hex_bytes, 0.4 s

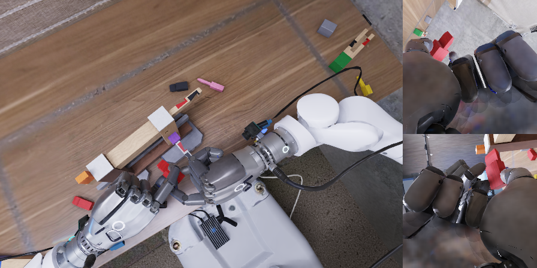R -47 524 26, -85 51 12, 47 63 62, 20, tips -20 -149 233, -17 -173 233, -4 -138 138, 19 -142 130, 32 -145 124. L -71 521 31, 34 55 76, 44 -81 39, 32, tips -49 147 229, -47 186 230, -18 138 131, 4 142 127, 22 145 123. Camera 768, 0 98 21, 100 0 0

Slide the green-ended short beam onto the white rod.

800800800800800800FFF8008008008008008008008008008008008008008008007DA7F5856800800800A90800800800800800800800800800800800800800800800
